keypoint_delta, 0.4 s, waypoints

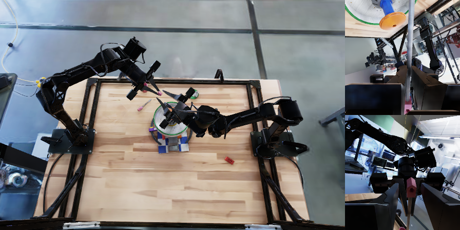R -34 667 389, -77 -16 62, 63 -34 70, 30. L -53 717 434, 77 40 -51, 64 -34 69, 6. Camera 1024, 1 91 42, 100 -1 0

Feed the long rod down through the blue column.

R494498504503498504498501498 L500500500496502496504498504
